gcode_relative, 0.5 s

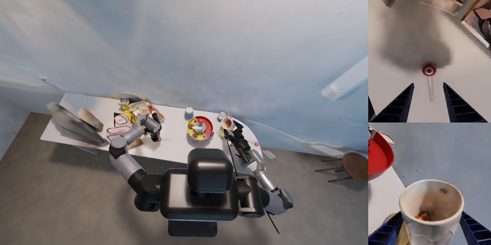R 458 -253 205, 91 36 -22, 41 -61 68, 84. L 397 281 61, 0 1 -100, 99 -10 0, 51. Camera -1 53 1270, 40 2 -92, 2 -100 -1

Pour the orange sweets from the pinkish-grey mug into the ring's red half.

T1 G91 G1 X0.2 Y41.6 Z-1.4 A-10.7 B-2.6 C4.2 S43.3
T2 G91 G1 X0.0 Y0.0 Z0.0 A0.0 B0.0 C0.0 S52.1
